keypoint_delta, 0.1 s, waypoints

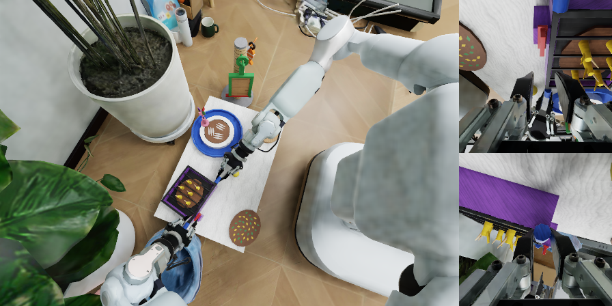R -45 789 125, -61 55 -57, 79 31 -54, 17. L -129 721 -29, 28 86 41, -82 0 57, 23. Camera 1068, 0 96 29, 100 0 0

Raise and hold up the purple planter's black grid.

R499500500514504489487493508 L500499501496500501504500496
